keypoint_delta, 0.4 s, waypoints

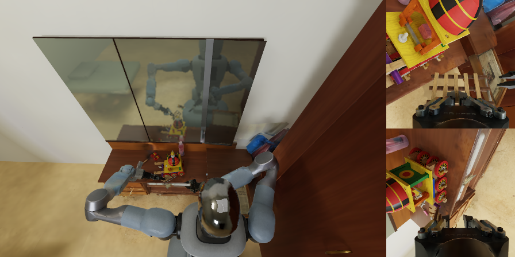R -59 1167 454, -67 65 36, 17 61 -78, 26. L -230 1195 508, 82 57 5, 53 -72 -44, 8. Camera 1340, 0 75 66, 100 0 0

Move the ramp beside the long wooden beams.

R513493496500498504501504497 L430482487474505592476491580
